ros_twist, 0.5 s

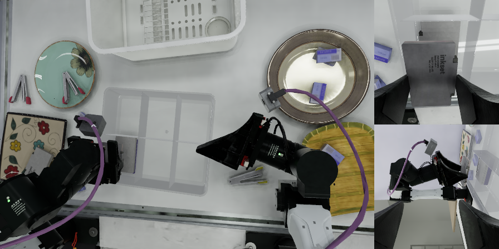R 268 -133 190, 36 93 0, -1 1 -100, 79. L 213 133 90, 33 -1 -95, -11 -99 -2, 61. Camera 298 -197 707, 2 20 -98, 1 -98 -20

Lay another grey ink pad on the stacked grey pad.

right_twist: {linear: {x: 0.000, y: 0.000, z: 0.000}, angular: {x: 0.00, y: 0.00, z: 0.00}}
right_gripper: {position: 0.079}
left_twist: {linear: {x: 0.000, y: 0.001, z: 0.000}, angular: {x: 0.01, y: 0.00, z: -0.01}}
left_gripper: {position: 0.047}
